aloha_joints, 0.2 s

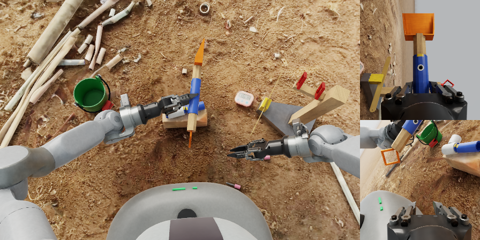R joints 0 27 -86 83 86 -6 -50, 308 -154 215, -2 88 -47, 56 -38 -74, 35. L joints 14 -52 68 -65 -132 22 50, 483 -29 291, 30 -95 0, 0 0 100, 32. Camera 148 25 1255, 26 0 -97, -2 -100 0
[0.238, -0.915, 1.179, -1.133, -2.309, 0.376, 0.870, 0.33, 0.007, 0.479, -1.506, 1.442, 1.495, -0.110, -0.879, 0.36]

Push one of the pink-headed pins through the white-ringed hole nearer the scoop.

[0.238, -0.915, 1.179, -1.133, -2.309, 0.376, 0.870, 0.00, 0.002, 0.450, -1.472, 1.458, 1.335, -0.111, -0.840, 0.35]
